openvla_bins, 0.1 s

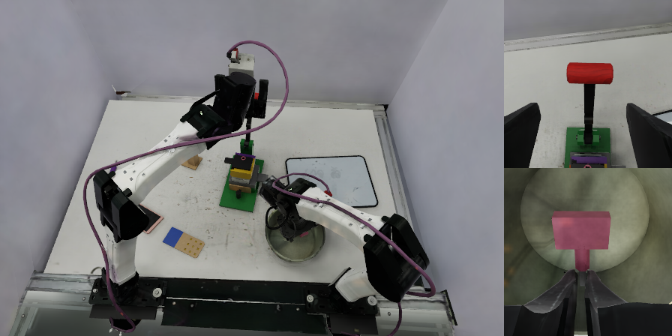R 112 197 902, 23 43 87, 39 78 -49, 6. L -20 -193 845, 16 -60 78, 99 15 -9, 78. Camera 935, 1 -54 -84

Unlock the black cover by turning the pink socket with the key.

128 128 128 128 128 128 0 128 128 130 127 127 127 219
